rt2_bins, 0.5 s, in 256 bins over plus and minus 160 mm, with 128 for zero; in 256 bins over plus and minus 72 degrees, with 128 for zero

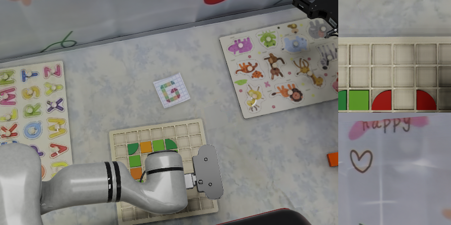R 519 -332 239, 94 24 -24, 24 -97 -2, 64. L 213 44 26, 1 0 -100, -99 10 -1, 31. Camera 127 58 976, 27 -7 -96, -24 -97 0

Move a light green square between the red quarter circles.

0 128 128 128 128 128 128 0 128 128 121 128 128 128 136
